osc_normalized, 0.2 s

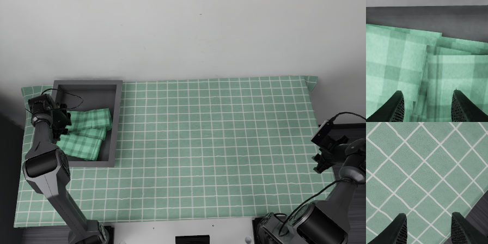R 229 -475 170, 25 -2 -97, 68 -70 19, 36. L 411 451 55, -1 4 -100, 100 -6 -1, 36. Camera 13 3 1046, 38 -2 -93, -5 -100 0

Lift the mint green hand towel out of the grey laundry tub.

[0.000, 0.000, 0.000, 0.000, 0.000, 0.000, 0.31, 0.000, -0.004, -0.029, -0.006, 0.011, 0.000, 0.29]
